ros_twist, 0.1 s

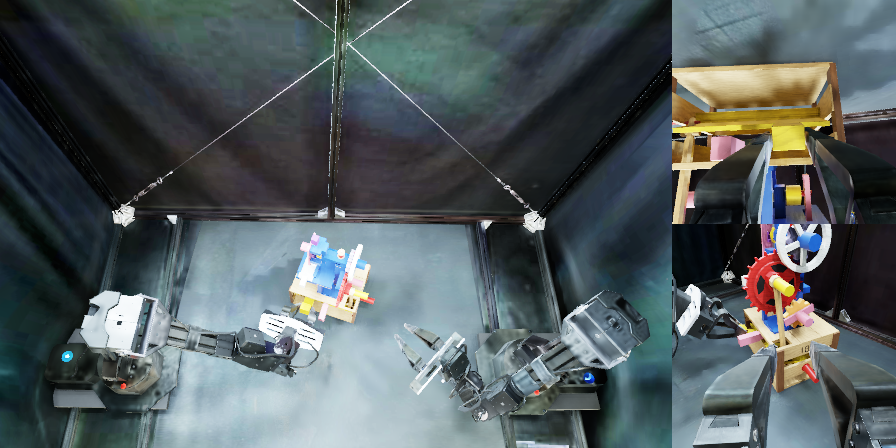R 48 -160 196, 70 72 -3, 72 -69 3, 25. L 134 62 83, 66 -23 -71, 32 95 -1, 24. Camera -214 21 1231, 45 -3 -89, 0 -100 3

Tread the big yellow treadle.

right_twist: {linear: {x: 0.000, y: 0.000, z: 0.000}, angular: {x: 0.00, y: 0.00, z: 0.00}}
right_gripper: {position: 0.026}
left_twist: {linear: {x: -0.010, y: 0.002, z: -0.023}, angular: {x: 0.00, y: 0.00, z: 0.00}}
left_gripper: {position: 0.019}
